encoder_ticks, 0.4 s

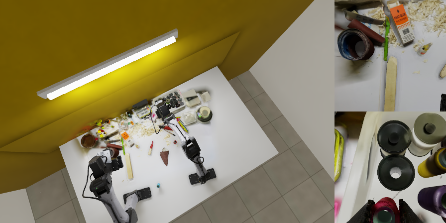R joints 17 136 112 -29 2 2, 577 -77 57, 57 13 -81, 24 -97 1, 23. L joints 12 78 98 -84 7 9, 277 288 297, 44 -4 -90, 0 -100 4, 94. Camera 205 -34 1314, 26 -7 -96, -27 -96 0
2246,3599,3323,1714,2073,2075,23,2182,2938,3161,1089,2131,2156,94

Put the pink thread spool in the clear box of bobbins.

2244,3605,3331,1712,2067,2071,10,2182,2938,3161,1089,2131,2156,94
